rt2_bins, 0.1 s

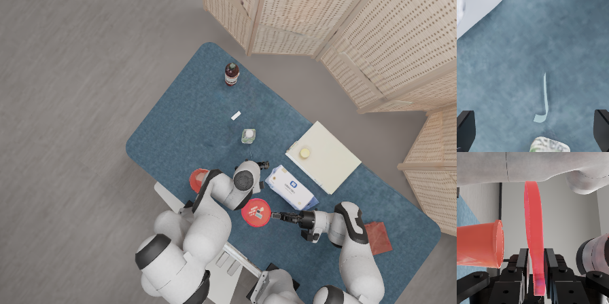R 261 -4 195, -48 88 3, 2 -2 100, 12. L 380 194 123, 24 -5 -97, -70 68 -21, 85. Camera 312 287 1433, 4 2 -100, 60 -80 0

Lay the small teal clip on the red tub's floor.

0 128 128 128 128 128 128 255 129 128 120 128 128 128 121
